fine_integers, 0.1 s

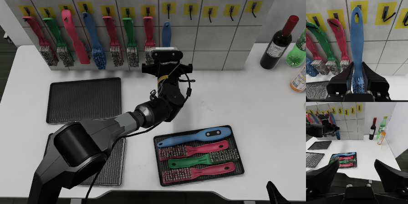R 102 -283 259, 86 16 -48, 13 -99 -10, 99. L 496 -5 202, 95 4 -30, 3 -100 -5, 22. Camera -6 -2 853, 46 4 -89, 3 -100 -3
10206,-28334,25852,-25732,-905,-15167,9940,49630,-488,20181,-24857,73,-18321,2230

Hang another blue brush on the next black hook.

10224,-28351,25862,-25740,-911,-15177,9940,50040,-708,21703,-24913,25,-18723,0
